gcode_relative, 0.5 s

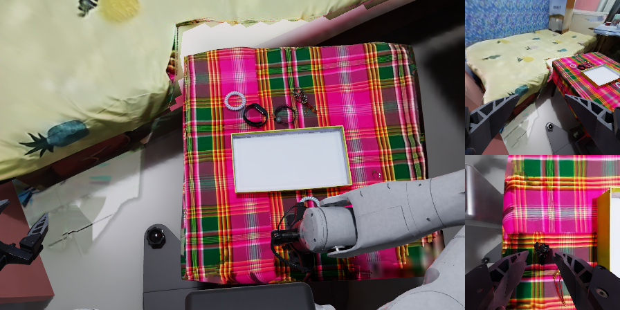R 179 -133 53, 1 20 -98, 100 -3 1, 46. L 256 403 261, 75 -33 -57, -38 -92 3, 79. Camera 86 14 1169, 27 -2 -96, -8 -100 0

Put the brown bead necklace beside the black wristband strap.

T1 G91 G1 X-0.5 Y1.7 Z-14.2 A0.0 B0.0 C0.0 S47.1
